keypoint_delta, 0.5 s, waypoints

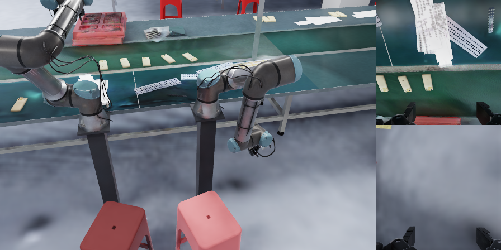R 442 1244 1360, 45 87 20, -79 50 -36, 88. L -618 587 1677, -8 88 48, -99 0 -17, 87. Camera 1016, 0 61 79, 100 0 0

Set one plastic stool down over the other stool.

R433648414441559343397472402
